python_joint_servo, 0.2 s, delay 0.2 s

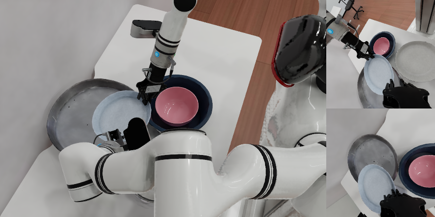R joints 113 74 -22 79 -5 25 62, 399 12 225, 16 40 -90, -65 -64 -40, 4. L joints -91 -53 34 -71 156 53 -2, 404 172 251, 13 -54 -83, -55 65 -52, 25. Camera 183 471 1023, 17 -49 -86, -94 -34 0
right.servo_j([1.980, 1.289, -0.386, 1.372, -0.092, 0.434, 1.079])
right.gripper.move(0.004)
left.servo_j([-1.596, -0.928, 0.599, -1.232, 2.722, 0.916, -0.040])
left.gripper.move(0.025)

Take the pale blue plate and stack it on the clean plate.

right.servo_j([1.976, 1.288, -0.383, 1.363, -0.090, 0.442, 1.078])
right.gripper.move(0.000)
left.servo_j([-1.596, -0.954, 0.597, -1.220, 2.720, 0.904, -0.041])
left.gripper.move(0.026)
